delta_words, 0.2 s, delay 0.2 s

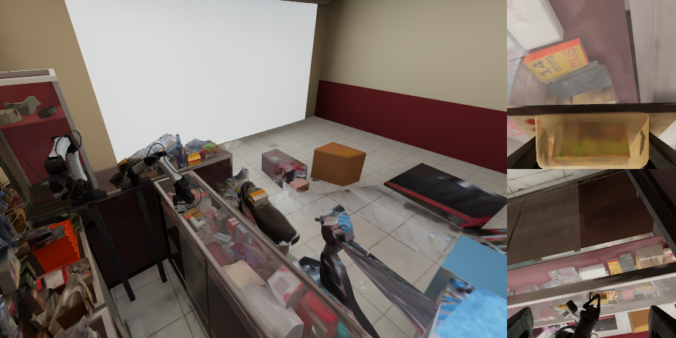R -961 818 1107, 34 91 23, -41 -7 91, 74. L -514 1062 1341, -20 88 42, -94 -4 -35, 60. Camera 1142, 0 50 87, 100 0 0

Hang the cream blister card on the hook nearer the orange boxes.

R right 0 open 1 L right 3 up 8 near 1 tipright 1 close 9
